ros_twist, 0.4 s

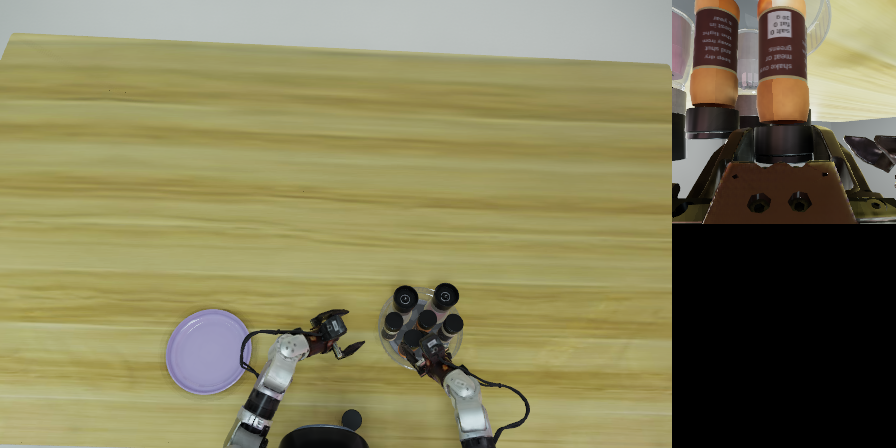R 291 -174 128, 70 49 -51, -57 82 1, 40. L 308 -45 134, 44 -77 -46, 87 50 0, 65. Camera 21 -2 1218, 44 0 -90, 5 -100 2

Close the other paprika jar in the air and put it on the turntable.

right_twist: {linear: {x: 0.000, y: -0.001, z: -0.026}, angular: {x: 0.00, y: 0.00, z: 0.00}}
right_gripper: {position: 0.000}
left_twist: {linear: {x: 0.000, y: 0.000, z: 0.000}, angular: {x: 0.00, y: 0.00, z: 0.00}}
left_gripper: {position: 0.066}
